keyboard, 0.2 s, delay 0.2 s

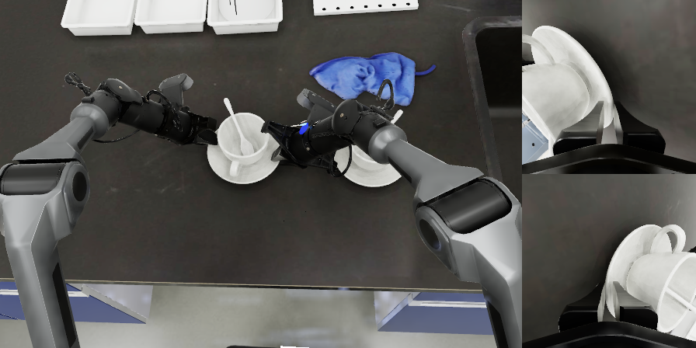R -23 818 428, -58 80 16, -76 -60 25, 9. L -163 816 474, 63 77 9, -76 59 27, 11. Camera 853, -7 90 43, 100 7 0

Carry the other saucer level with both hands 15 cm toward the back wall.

R> d1 f8 s4 k1 x6 L> f8 s3 k1 x11
